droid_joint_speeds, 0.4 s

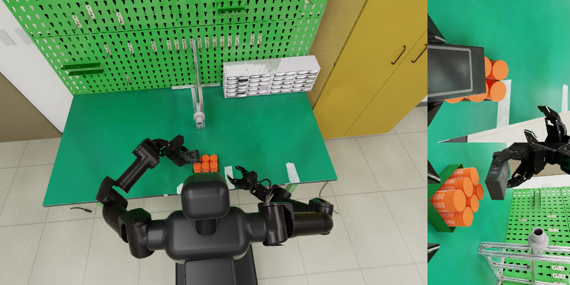R joints -11 -62 66 -102 -42 -27 -6, 398 -147 116, 73 66 -18, 67 -74 -1, 69. L joints -45 42 -55 -92 21 32 -57, 499 103 141, 6 -68 -73, -99 -10 1, 70. Camera -185 -33 1394, 53 -2 -85, -7 -100 -3

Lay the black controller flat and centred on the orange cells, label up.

[0.00, 0.00, 0.00, 0.00, 0.00, 0.00, 0.00, 0.35, -0.10, -0.39, -0.19, 0.18, -0.13, -0.03, -0.01, 0.49]
